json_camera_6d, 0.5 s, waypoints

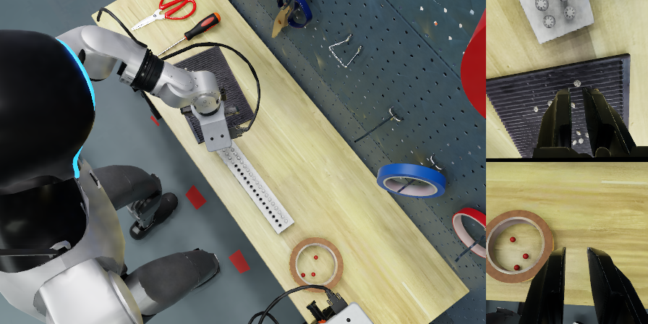R 171 259 727, 55 -22 80, 61 76 -21, 17. L -62 -83 903, 5 26 96, -97 26 -2, 11. Camera 873, 0 -28 -96
{"right": {"position": [0.171, 0.259, 0.727], "rotation": [0.566, -0.610, -0.555, 0.612, 0.761, -0.213], "gripper": 0.017}, "left": {"position": [-0.062, -0.083, 0.903], "rotation": [0.254, 0.929, -0.269, -0.966, 0.259, -0.018], "gripper": 0.011}}

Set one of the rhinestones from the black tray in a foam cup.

{"right": {"position": [0.171, 0.259, 0.727], "rotation": [0.567, -0.609, -0.554, 0.612, 0.762, -0.212], "gripper": 0.017}, "left": {"position": [-0.063, -0.078, 0.912], "rotation": [0.251, 0.929, -0.272, -0.967, 0.255, -0.020], "gripper": 0.010}}
